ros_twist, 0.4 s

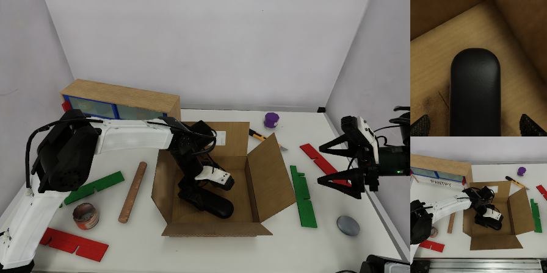R 188 -276 274, 29 86 -42, -94 33 1, 95. L 253 -29 48, -23 -45 -86, -89 46 0, 91. Camera -183 -18 678, 74 0 -67, 2 -100 2

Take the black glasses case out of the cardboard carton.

right_twist: {linear: {x: 0.000, y: 0.000, z: 0.000}, angular: {x: 0.00, y: 0.00, z: 0.00}}
right_gripper: {position: 0.095}
left_twist: {linear: {x: -0.004, y: 0.005, z: -0.028}, angular: {x: 0.03, y: 0.02, z: 0.00}}
left_gripper: {position: 0.090}
